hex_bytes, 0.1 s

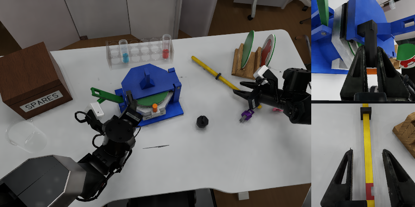R 292 689 409, -62 51 59, 69 0 73, 37. L -66 583 289, 19 33 92, 55 -82 18, 16. Camera 721, 0 89 45, 100 0 0

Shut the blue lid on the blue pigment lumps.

8008008008008008009997EF8087F27FD7F07FADCE
